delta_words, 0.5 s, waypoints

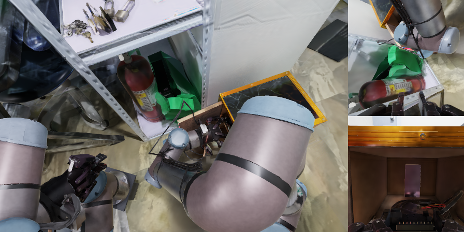R 168 769 292, 94 13 32, 33 0 -94, 68. L -270 474 89, 26 71 66, -21 71 -68, 26. Camera 1061, -12 90 42, 99 13 0

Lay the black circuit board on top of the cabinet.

R left 82 up 59 near 38 tipnear 1 ccw 4 tipleft 4 close 40 L right 0 close 1
